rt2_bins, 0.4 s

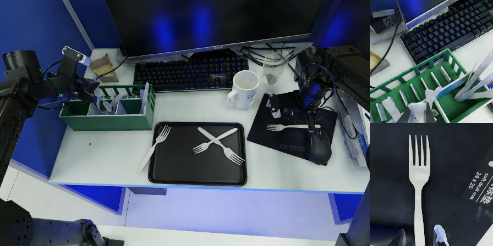R 394 -256 71, 1 1 -100, 100 4 1, 24. L 403 333 221, 69 -35 -63, -48 -88 -3, 9. Camera -2 3 723, 49 11 -87, 7 -99 -9

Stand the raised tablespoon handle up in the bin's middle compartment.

0 128 129 129 128 128 128 187 128 126 102 128 127 128 249
